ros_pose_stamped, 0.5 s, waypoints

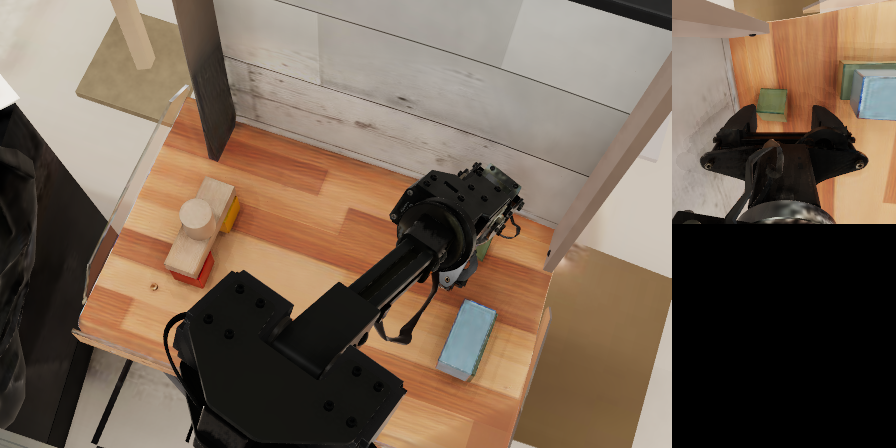R 361 -111 36, 18 -2 -98, -98 10 -18, 56. Camera 69 -92 782, 34 12 -93, 34 -94 0
pose: {position: {x: 0.3612, y: -0.1105, z: 0.0356}, orientation: {x: -0.666, y: 0.741, z: -0.068, w: 0.060}}
gripper: {position: 0.0556}

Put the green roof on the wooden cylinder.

pose: {position: {x: 0.3665, y: -0.1109, z: 0.0295}, orientation: {x: -0.670, y: 0.736, z: -0.071, w: 0.066}}
gripper: {position: 0.0557}
